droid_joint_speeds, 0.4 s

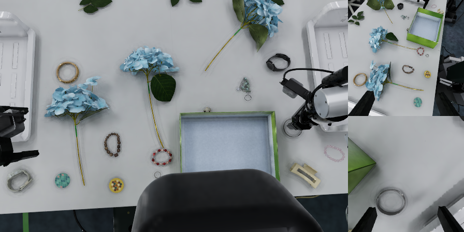R joints -25 -43 9 -78 -44 76 -127, 332 -373 55, 7 6 -100, 70 -71 1, 88. L joints -9 54 30 -106 101 99 151, 284 320 324, 14 -68 -72, -96 -27 7, 88. Camera 166 13 1055, 18 -1 -98, -6 -100 0

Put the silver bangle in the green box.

[0.73, 0.04, -0.37, -0.66, -0.10, -0.30, 0.42, 0.00, 0.00, 0.00, 0.00, 0.00, 0.00, 0.00, 0.00, 0.00]
